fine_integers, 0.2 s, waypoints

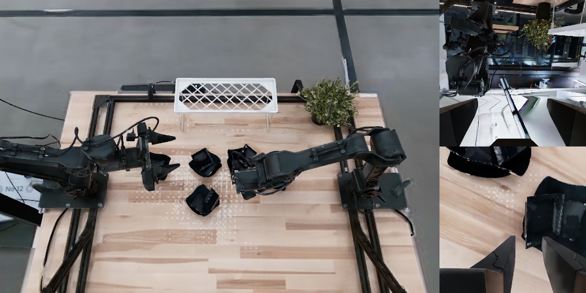R 13 -137 100, 29 -2 -96, 42 -89 15, 21. L 38 136 259, 20 -98 -6, 98 21 -6, 80. Camera -303 10 1049, 41 0 -91, 0 -100 0
1302,-13692,10049,29446,6907,4253,2132,3752,13629,25860,10638,13911,-10721,7980

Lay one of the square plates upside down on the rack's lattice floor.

1981,-13749,7704,29401,6935,4215,2015,3752,13630,25860,10627,13933,-10706,7980
